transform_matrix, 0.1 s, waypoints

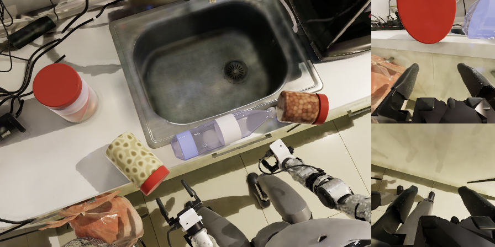R 239 -173 -290, 53 -1 -85, 5 -100 4, 78. L 301 224 -30, 99 6 -9, 6 -100 0, 78. Camera 271 193 841, 21 -12 -97, -51 -86 0
right matrix: 0.846 0.048 0.530 0.239 0.061 -0.998 -0.007 -0.173 0.529 0.038 -0.848 -0.290; gripper: 0.078
left matrix: 0.093 0.058 0.994 0.301 0.002 -0.998 0.058 0.224 0.996 -0.003 -0.093 -0.030; gripper: 0.078

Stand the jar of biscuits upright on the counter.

left matrix: -0.033 0.079 0.996 0.306 0.001 -0.997 0.079 0.233 0.999 0.004 0.033 0.004
